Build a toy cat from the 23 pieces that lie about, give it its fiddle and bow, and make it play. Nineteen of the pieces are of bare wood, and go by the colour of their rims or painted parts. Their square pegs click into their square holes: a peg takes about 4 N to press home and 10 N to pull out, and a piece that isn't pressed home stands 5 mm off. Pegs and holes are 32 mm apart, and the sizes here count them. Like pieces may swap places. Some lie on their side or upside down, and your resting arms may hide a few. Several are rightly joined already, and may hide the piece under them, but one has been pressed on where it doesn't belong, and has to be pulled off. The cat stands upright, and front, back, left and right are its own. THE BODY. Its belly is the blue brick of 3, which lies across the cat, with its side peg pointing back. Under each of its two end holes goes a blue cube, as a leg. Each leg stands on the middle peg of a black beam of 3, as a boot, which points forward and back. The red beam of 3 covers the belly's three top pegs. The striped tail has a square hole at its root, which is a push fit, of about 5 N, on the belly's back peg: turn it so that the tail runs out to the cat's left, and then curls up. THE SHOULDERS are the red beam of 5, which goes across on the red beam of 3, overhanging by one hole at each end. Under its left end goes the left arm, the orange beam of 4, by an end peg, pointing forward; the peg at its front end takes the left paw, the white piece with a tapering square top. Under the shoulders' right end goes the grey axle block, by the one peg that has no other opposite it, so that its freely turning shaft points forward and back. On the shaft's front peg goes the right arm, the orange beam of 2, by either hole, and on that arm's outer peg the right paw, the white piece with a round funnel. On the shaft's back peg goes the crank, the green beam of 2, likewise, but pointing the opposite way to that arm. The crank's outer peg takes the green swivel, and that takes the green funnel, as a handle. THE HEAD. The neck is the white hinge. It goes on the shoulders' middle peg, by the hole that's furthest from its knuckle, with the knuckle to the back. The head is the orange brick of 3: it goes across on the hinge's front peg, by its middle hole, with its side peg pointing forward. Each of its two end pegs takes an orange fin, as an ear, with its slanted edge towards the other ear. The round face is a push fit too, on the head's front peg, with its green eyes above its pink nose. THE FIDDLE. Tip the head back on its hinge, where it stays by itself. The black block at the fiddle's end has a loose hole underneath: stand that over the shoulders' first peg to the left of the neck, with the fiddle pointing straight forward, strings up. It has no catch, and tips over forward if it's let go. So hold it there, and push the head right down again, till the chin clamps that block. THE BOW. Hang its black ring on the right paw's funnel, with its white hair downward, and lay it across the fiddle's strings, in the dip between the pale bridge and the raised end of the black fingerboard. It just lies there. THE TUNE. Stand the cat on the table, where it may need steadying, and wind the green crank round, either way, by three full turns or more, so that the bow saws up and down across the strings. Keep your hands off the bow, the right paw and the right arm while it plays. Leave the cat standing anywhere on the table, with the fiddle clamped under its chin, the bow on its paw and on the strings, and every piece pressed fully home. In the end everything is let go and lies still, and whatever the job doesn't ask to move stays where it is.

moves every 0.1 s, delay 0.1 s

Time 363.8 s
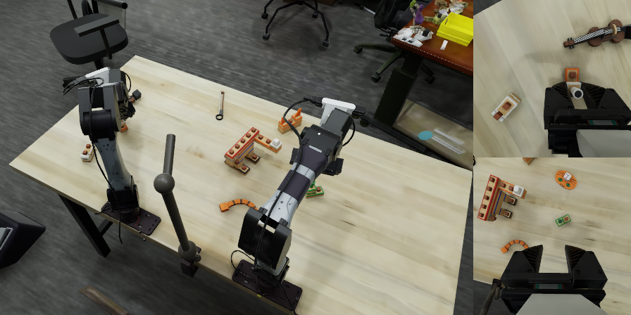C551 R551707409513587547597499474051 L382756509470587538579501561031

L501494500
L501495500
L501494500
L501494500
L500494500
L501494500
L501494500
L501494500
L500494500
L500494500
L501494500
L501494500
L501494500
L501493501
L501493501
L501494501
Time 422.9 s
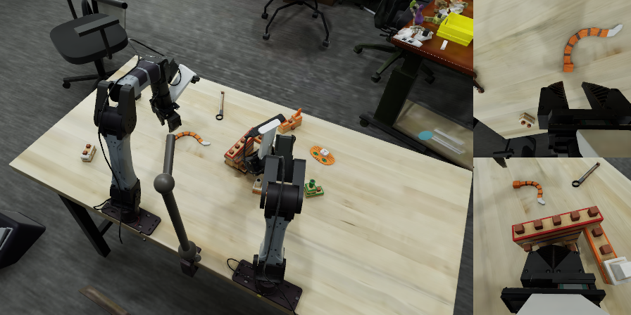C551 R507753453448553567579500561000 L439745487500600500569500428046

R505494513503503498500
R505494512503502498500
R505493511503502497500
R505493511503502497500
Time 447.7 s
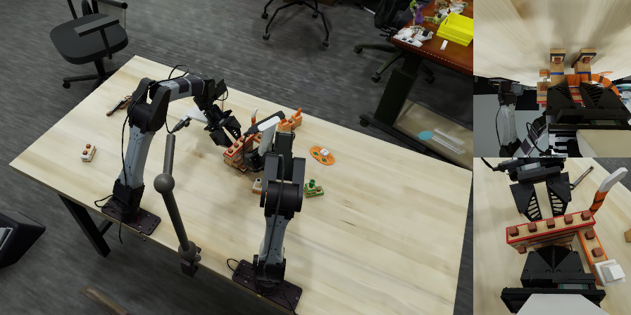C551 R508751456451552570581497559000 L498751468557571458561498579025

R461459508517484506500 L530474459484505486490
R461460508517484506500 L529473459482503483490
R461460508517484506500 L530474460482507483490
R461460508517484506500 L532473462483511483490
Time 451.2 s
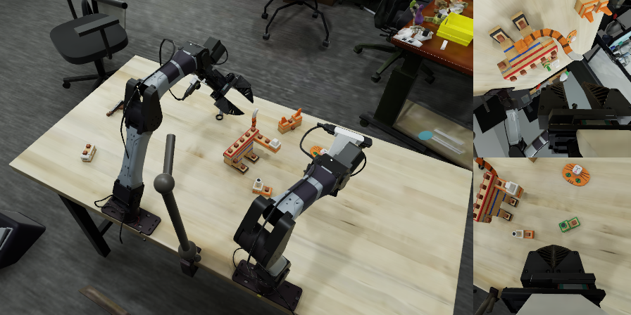C551 R559727407503584554593517468000 L512713483577561478562441552045

R553488431481536500500 L547483538544513479500
R550488428482537499500 L546487534545512479500
R547488426484537498500 L545491531546511480500
R538486422486537496500 L544490526548510481506
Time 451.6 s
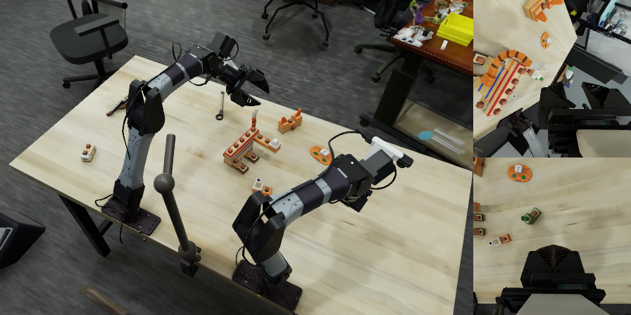C551 R577720389525590537574507433000 L526708486585551485553417518045

R532484419488538494500 L544481525552508480506
R518484421491536494500 L545476521555506481505
R508481424494534493500 L545472518556505481500
R501481434497531493500 L547470510558504485505
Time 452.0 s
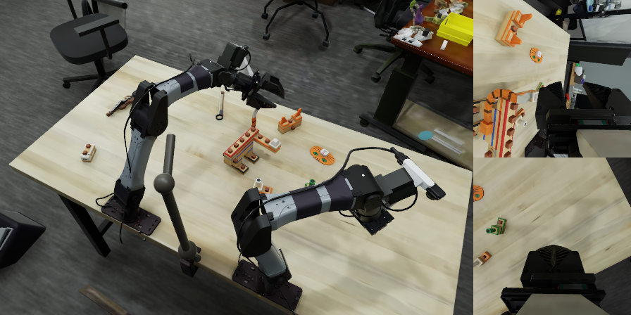C551 R586715366542589517543497410000 L540708484590542491540411477052

R498484442499528494500 L549470504559503488500
R497489455500522496500 L550483493557503497505
R498493463500518497500 L551495485554503506500
R498498478500511499500 L544513479548503514506
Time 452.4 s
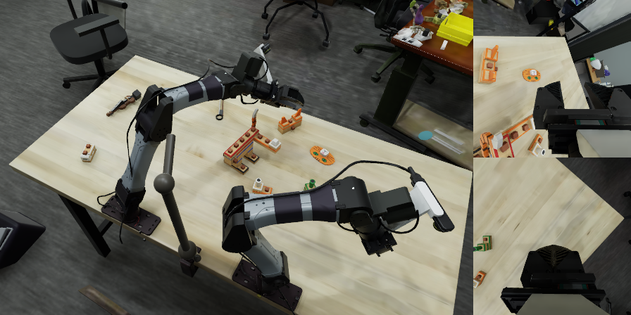C551 R586710351551586505518495402000 L556701471592540498529430434058

R498500488500507500500 L537533477543503520505
R498501494499503500500 L521563476534501524505
R498501495 L512580478529501525500
R498501495 L502585479525500522500
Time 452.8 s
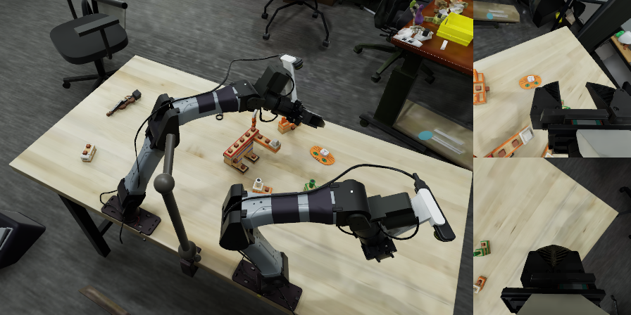C551 R586710350552585504514496401000 L566708449585553502527461412065

R498501495 L499584479522500518500
R498502496 L498576480521501513500
R498502496 L502556482520502507500
R498503496 L507535489520501501500
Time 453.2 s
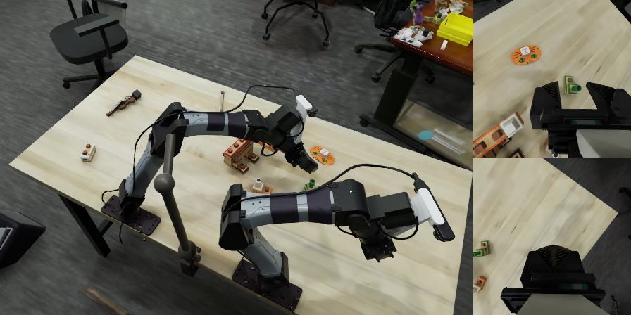C551 R586709350552585504514496401000 L562737432570572503525480405065

R499503496 L511525493519501498500
R499503496 L511519500516499497500
R499503496 L511516505514499497500
R499503496 L512514513512497497500
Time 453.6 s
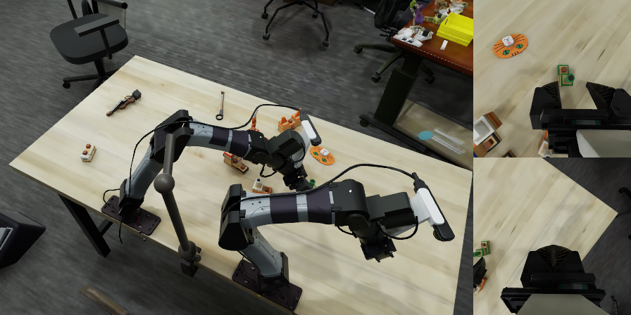C551 R586709350552585504514496401000 L562745422568573505519489403065

R499503496 L513515517510497497500
R499503496 L514517519509496498500
R499503497 L513521519508496498500
R499502498 L512520519507496499500
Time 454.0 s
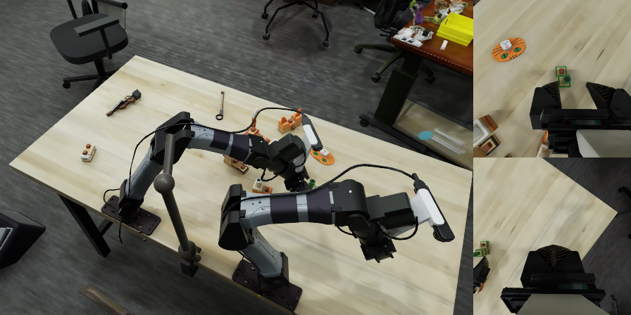C551 R586710349552585503514495401000 L563746421569572508518493402065

L511514519507496498500
L510510519506496498500
L510509519506496497500
L510509519506496497500
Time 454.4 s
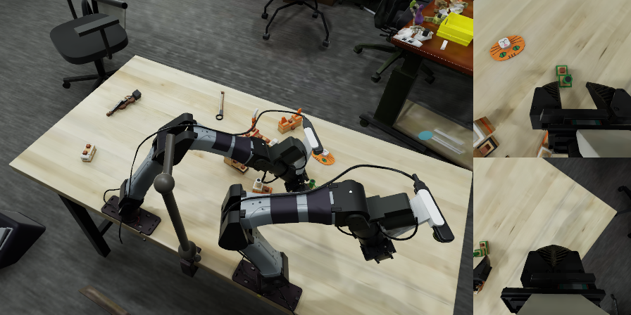C551 R585710349552585503513495401000 L563748421568573508518494402065

L510509519506496497500
L509510519506496498500
L509510519506496498500
L509510519506496498500
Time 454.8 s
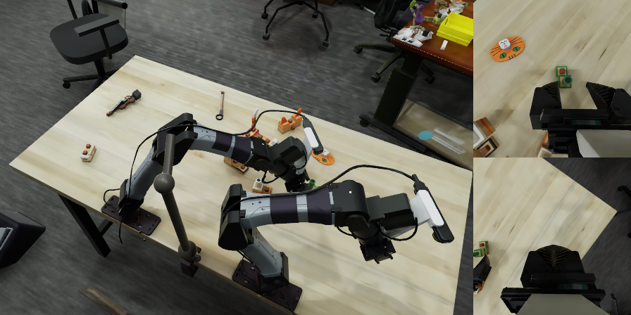C551 R585710349552586503513495401000 L564748421568572508518494402065

L509510519506496498500
L509510519506496498500
L509510519506496498500
L508509516505496498500
L506504512504497498500
L505497508502498498500
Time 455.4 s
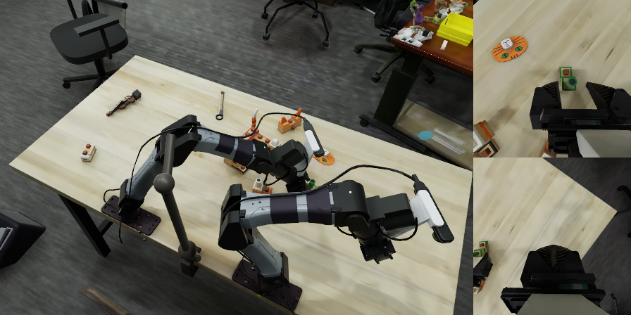C551 R585710349552586503513495401000 L565752423568572512520498402065

L504494506
L503495505
L503495504
L503495504
L503495504
L503495504
L503495504
L503495504
L503495504
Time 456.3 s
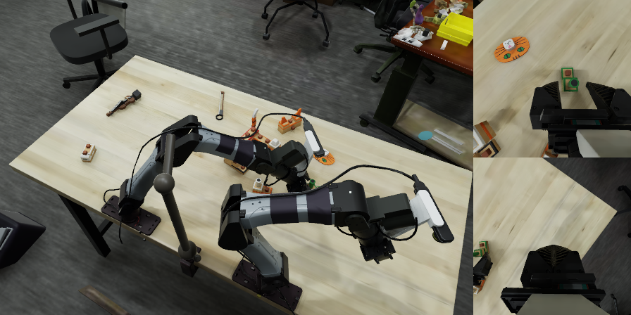C551 R585710349552586503513495401000 L565751424568572513521499402065

L503496503
L502496503
L502497503
L502497503
L506504504
L509510505501499499500
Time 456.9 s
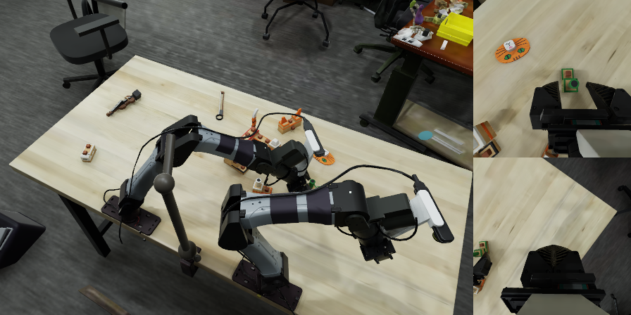C551 R585710349552586503513495401000 L566751424569571514521499402065

L512516506
L511520506501498500500
L511517505
L511512505
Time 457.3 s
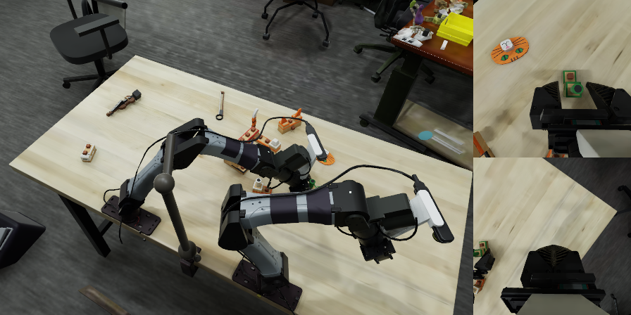C551 R585710349552586503513495401000 L568757425568572515521499402065

L511508504
L510507504
L508506504
L507506503
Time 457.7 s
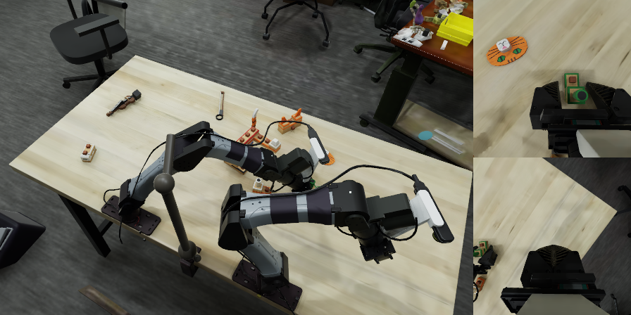C551 R585710349552586503513495401000 L571761425568571515522500402065

L505503503
L504501503
L502499503
L502499503
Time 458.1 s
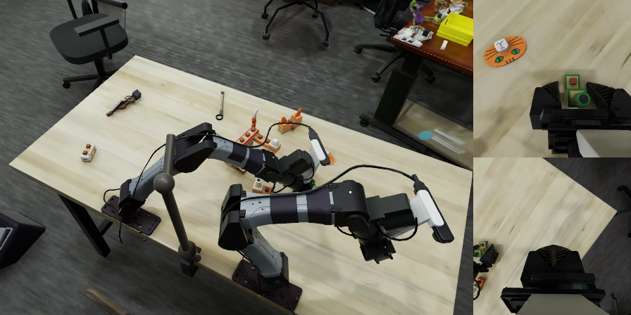C551 R585710349552586503513495401000 L572762426569571515522500402065

L502499503
L502500502
L502500503
L501500503
L501500502
L501500502
L501500502
L501500502
L501500502
L501500502
L501500502
L501500502
L500501502
L500502502
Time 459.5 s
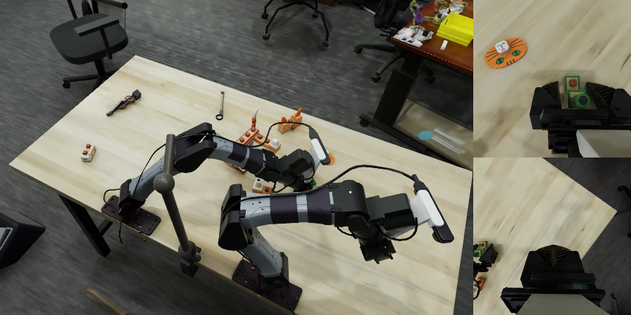C551 R585710349552586503513495401000 L572762426569571515522500402065

L500502501
hold
hold
hold
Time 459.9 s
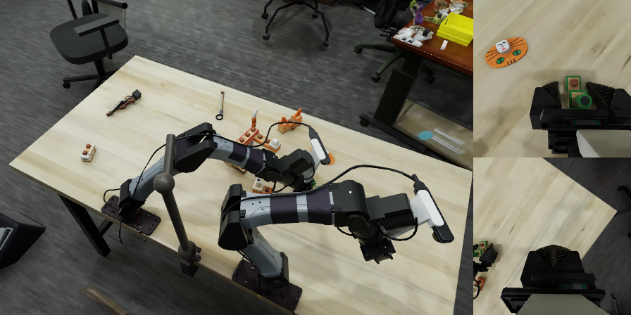C551 R585710349552586503513495401000 L572762426569571516522500403065

L500500500500499500460
L500500500500499500460
L500500499500500500460
L500500499500500500470
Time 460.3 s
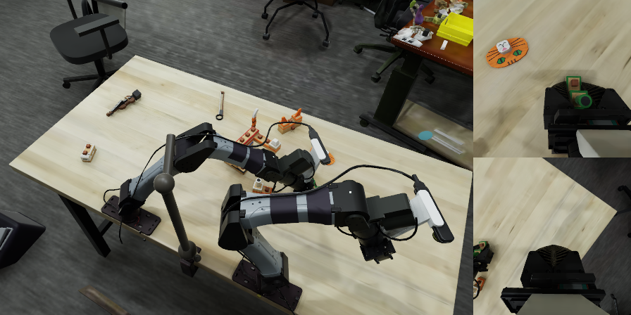C551 R585710349552586503513495401000 L572762427569571516523500403031

L500500499500500500471
L500500499500500500471
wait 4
L500489499
L499479499
L493459502494498500490
L485442504489496499490
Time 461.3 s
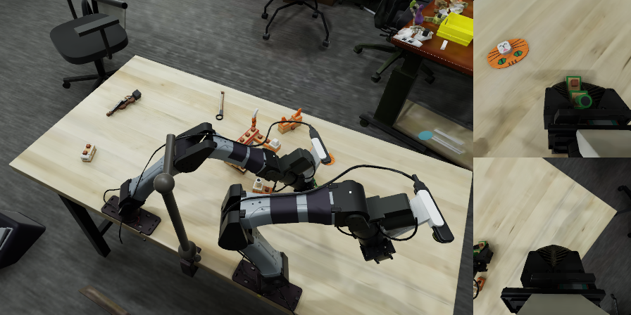C551 R585710349552586503513495401000 L573761427568571516523500403031

L471422509484494498490
L462404514481492496490
L454397516479491495490
L448404514477491496490
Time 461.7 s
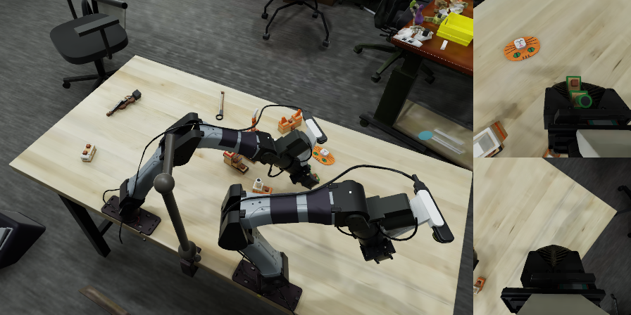C551 R585710349552586503513495401000 L564740434568573513532486406031

L438423512471489499490
L430439511466488501490
L423457511461485504490
L419467511457482505490
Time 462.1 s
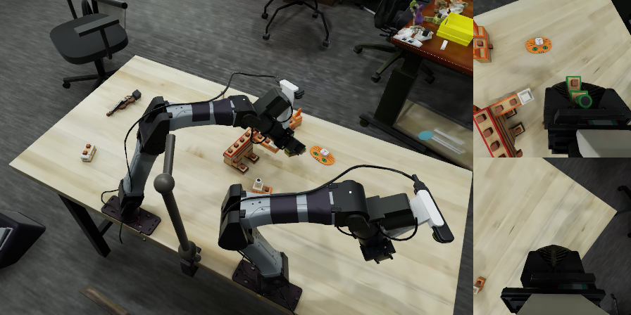C551 R585710349552586503513495401000 L547718445568573505546462419031

L420481506455481506490
L423491501453480507490
L428500496453479508490
L432502494453479508490
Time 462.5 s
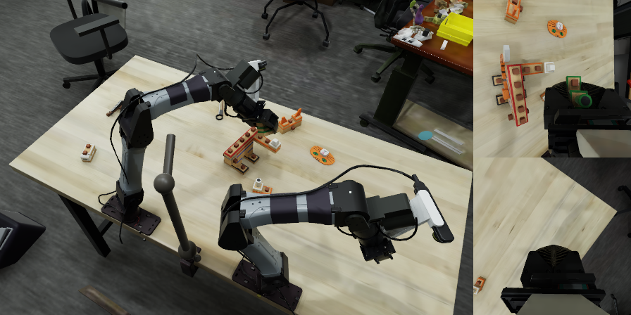C551 R585710349552586503513495401000 L527714457566575495563442449031

L436502492454478509490
L439501491454477509490
L442502489455476510490
L445505488456475511490
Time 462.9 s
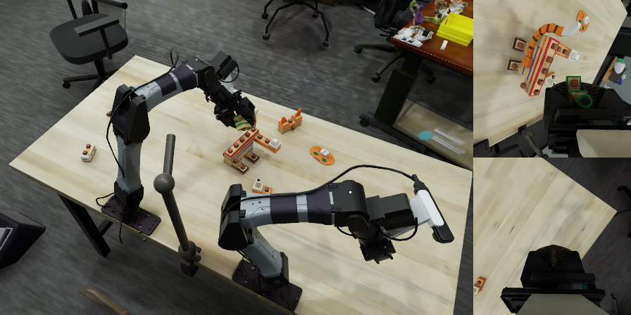C551 R585710349552586503513495401000 L508719465562577483577436493031

L448511488456474513490
L450517489455474514490
L453526489455474515490
L455531489456475515490
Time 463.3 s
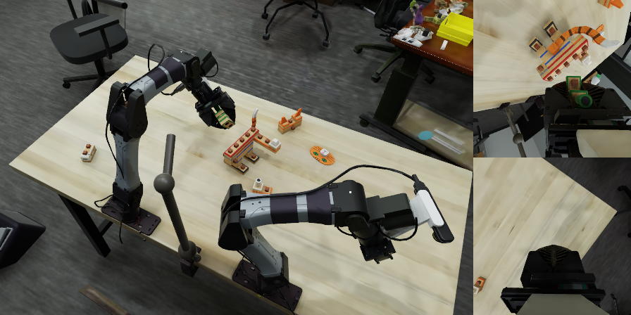C551 R585710349552586503513495401000 L490725471559576473579454541031

L460529487460477514490
L464525485463480513490
L472518483469483510490
L477513482472486509490
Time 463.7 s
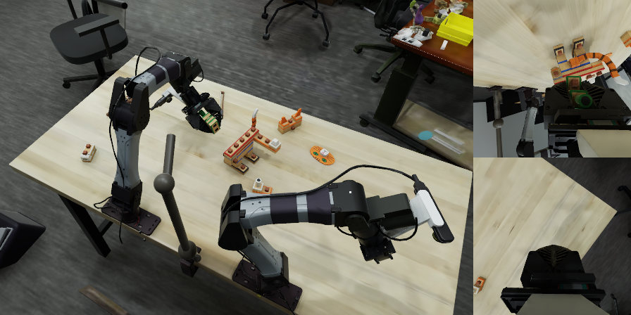C551 R585710349552586503513495401000 L479735474556576467572476565031

L482508480476489507490
L485505480479491506490
L488502480481493505490
L489501479483494504490
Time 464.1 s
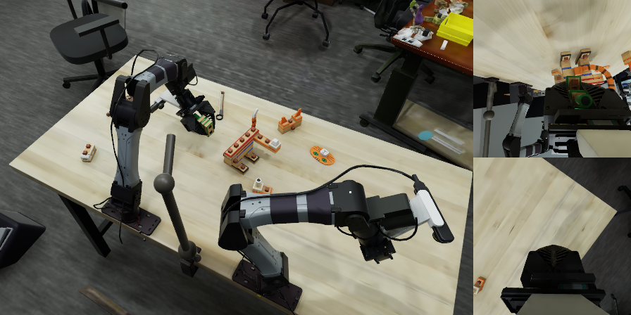C551 R585710349552586503513495401000 L474739475555575463566488574031

L491500478484496503490
L493498478486497502490
L494497478486497502490
L495497477487498502490
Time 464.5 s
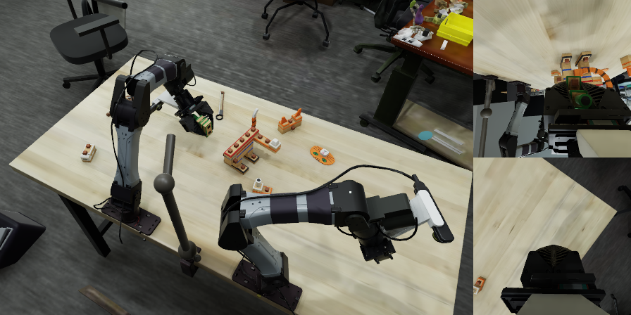C551 R585710349552586503513495401000 L472740476555575463564491576031

L494497477487498502490
L494497477487498502490
L495497477487498502490
L495497477487498502490
L495497477487498502490
L494497477487498502490
L494497477487498502490
L495495480488498501490
L497494482490498501490
L497495483490498501490
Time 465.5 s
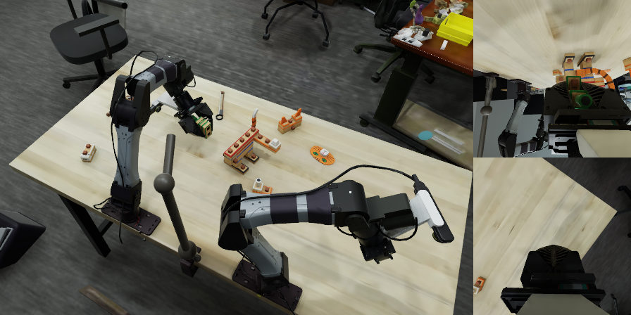C551 R585710349552586503513495401000 L472741474554574461564494577031

L497495483490499501490
L497495483490499500490
L497495483490499500490
L497495484491499500490
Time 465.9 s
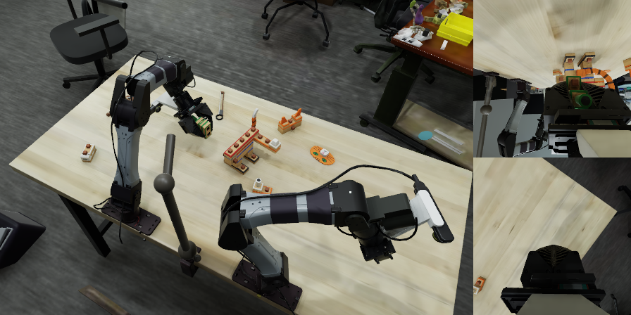C551 R585710349552586503513495401000 L472741474554574460563495577031

L497495484491499500490
L498495484491499500490
L498495484491499500490
L497495484491499500490
L497495484491499500490
L498495484491499500490
L498495484491499500490
L497495484491499500490
L497495484491499500490
L498495484491499500490
L497495484491499500490
L497495484491499500490
L497495484491499500490
R499501508500496503500 L497495484491499500490
R499503515499491505500 L497495484491499500490
R497506530498483509500 L498495485492499500490
R496507543498475512500 L499495489494499500490
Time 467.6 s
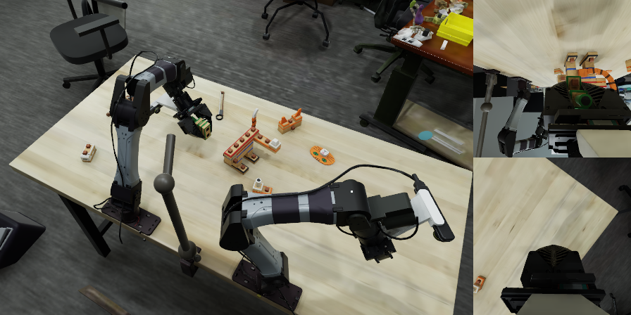C551 R586711352549587505518495402000 L471741472554573457563499578031

R491508556499467514500 L500496493496500500490
R485510562501463517500 L500496496
R471512567504460518514 L501496497
R460512568507459520506 L501497498
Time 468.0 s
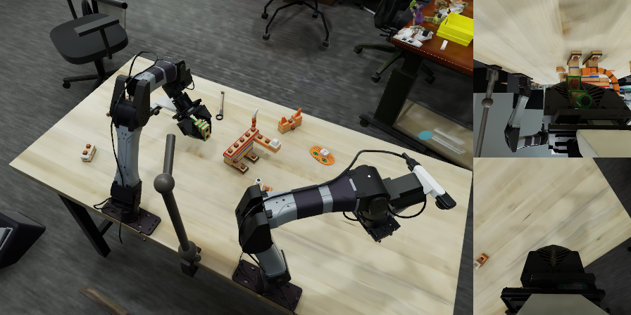C551 R585714366535592516547498412001 L471741470554572456563501578031

R446511567510459520508 L501497498
R438509566513459519500 L501497499
R430508563516459518514 L501497499
R425510561518459518510 L501497499
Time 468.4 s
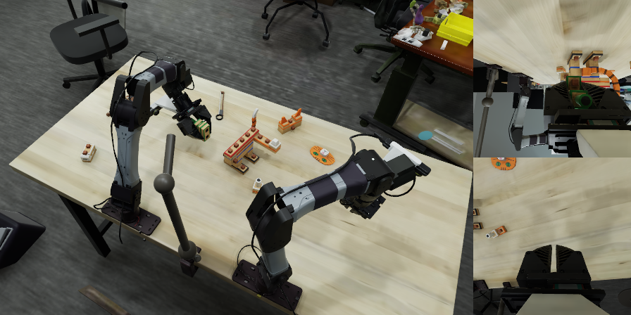C551 R574717386510594533577513438012 L471740470554572455563502578031

R421512557519459518514 L501497499
R421509556521460516509 L501497499
R425506555525461513514 L501498499
R428504554528462510510 L501498500
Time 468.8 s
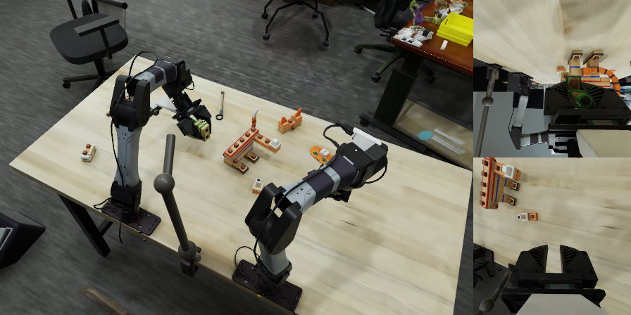C551 R553722402481587545592532477030 L471740470554571455563502578031

R431502552531463507514 L501498500
R434499551533463505509 L501498500
R438496549535465502507 L501498500
R441495548537466499500 L501498500
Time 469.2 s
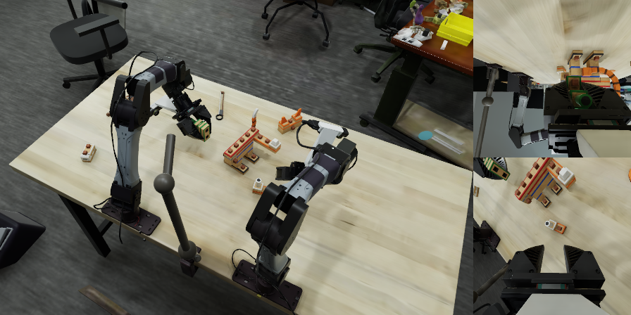C551 R534728415457574552590537521045 L471740470554571455563502578031

R446497543536469497500 L501498500
R450497539535471496500 L501498500
R458497535532475496500 L501498501
R462498531529478496500
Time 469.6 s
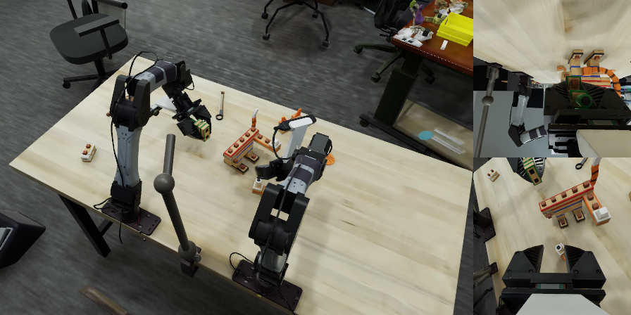C551 R517731428443558558578517560047 L471740470554571454563502578031

R470502524523483496500
R474505519518486497500
R479506514513490498500
R482508511509492500500
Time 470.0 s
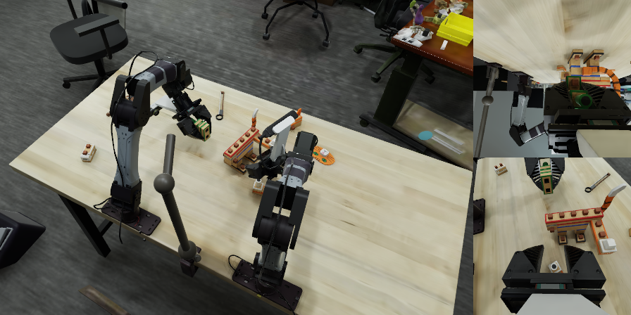C551 R511734434439551560571501571047 L471740470554571455563502578031

R485508507505494501500
R488507505502496502500
R490505502501497502500
R492505500500497503500
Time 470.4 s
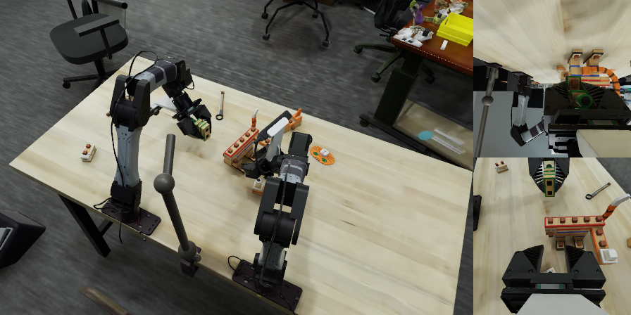C551 R509736437438549561568494573047 L471740470554571455563502578031

R493505498498497503500
R493504497498497503500
R492504497498497503500
R492503497498497503500
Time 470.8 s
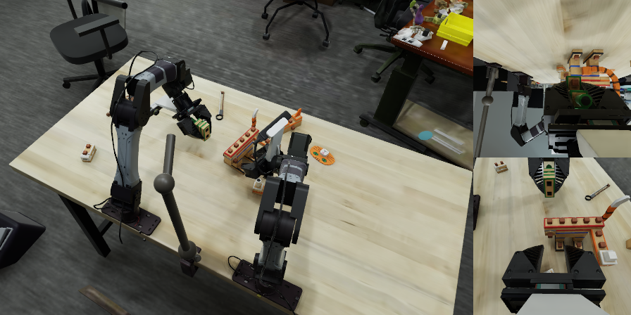C551 R509736438438548562568494573047 L471740470554571455563502578031

R492503497498497503500
R492504496498497503500
R492503496498497503500
R492503496498497503500
R492504496498497503500
R492504496497497503500
R492504496497497503500
R492504496497497503500
R492504496497497503500
R492504496497497503500
R493503496498498503500
R494501496499498503500
R496499497
R497500497
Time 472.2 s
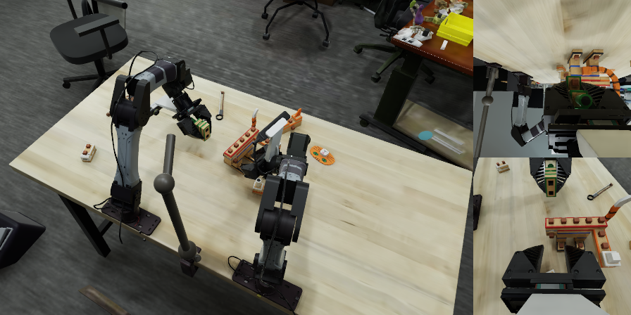C551 R508737437437548561567495574047 L471740470554571455563502578031

R497500497
R497500498
R497500498
R497500498
R497500498
R493505501
R488509505
R486512508
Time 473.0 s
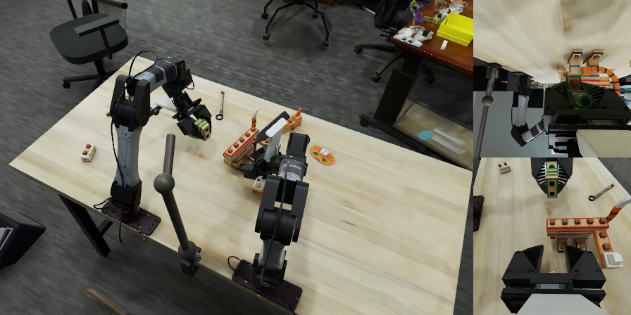C551 R506738437435548559566497575047 L471740470554571455563502578031

R487512512500500500500
R491511514
R494511515502502498500
R497511514502502498500
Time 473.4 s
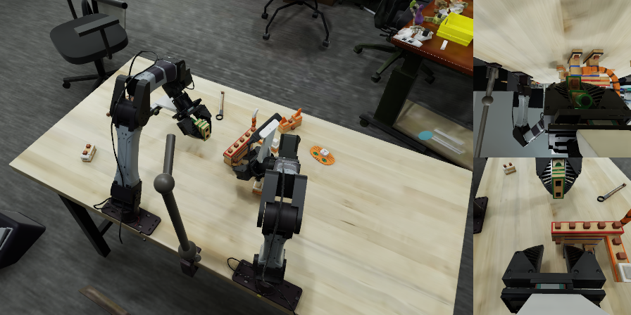C551 R500742439432547556564499577047 L471740470554571455563502578031

R498511513502503497500
R499511512502503497500
R499510511502503497500
R501509510502503498500
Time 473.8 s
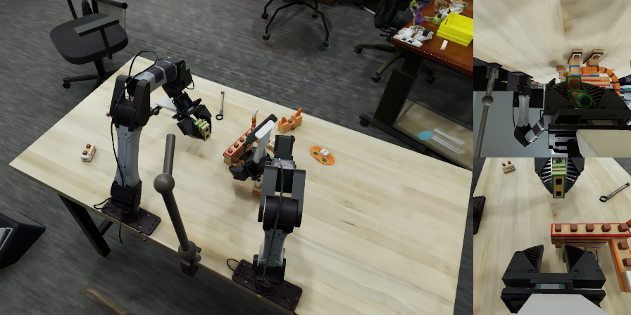C551 R498745441432547556563499577047 L471740470554571455563502578031

R502508510502503498500
R503505508502503498500
R504503507502503497500
R505502506502503497500
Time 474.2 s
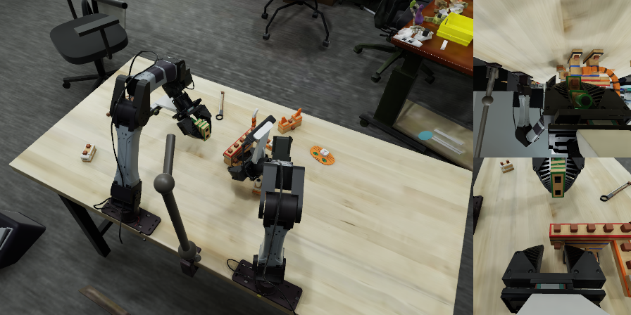C551 R497747442432547556564499577047 L471740470554571455563502578031

R504501505502503497500
R504501505502502497500
R504501505502502498500
R504501505502502498500
